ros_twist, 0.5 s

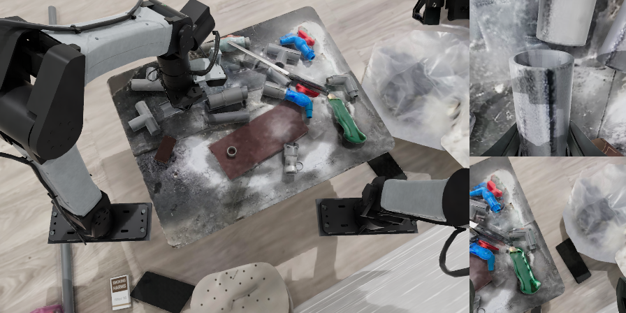R 271 -335 323, 47 -2 -88, -2 -100 1, 98. L 266 111 53, -2 1 -100, -91 -41 2, 31. Camera -90 15 731, 31 -3 -95, -3 -100 2

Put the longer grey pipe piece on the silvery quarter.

right_twist: {linear: {x: 0.000, y: 0.000, z: 0.000}, angular: {x: 0.00, y: 0.00, z: 0.00}}
right_gripper: {position: 0.098}
left_twist: {linear: {x: -0.245, y: -0.020, z: 0.000}, angular: {x: 0.00, y: -0.02, z: 0.33}}
left_gripper: {position: 0.000}
